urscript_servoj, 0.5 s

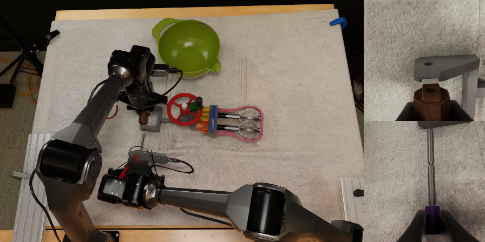R joints 78 129 -99 49 38 83, 215 200 28, 65 8 -75, -11 -97 -20, 11. L joints -14 111 -81 70 1 -10, 366 187 50, -6 0 -100, -10 -99 0, 24. Camera -33 17 968, 37 6 -93, 0 -100 -7
servoj([1.3605, 2.2589, -1.7261, 0.8516, 0.6686, 1.4480]) # right
rq_move(226) # right
servoj([-0.2421, 1.9297, -1.4198, 1.2174, 0.0166, -0.1702]) # left
rq_move(194) # left

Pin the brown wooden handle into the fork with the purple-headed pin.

rq_move(255) # right
servoj([-0.2438, 1.9271, -1.3798, 1.1544, 0.0104, -0.1721]) # left
rq_move(255) # left
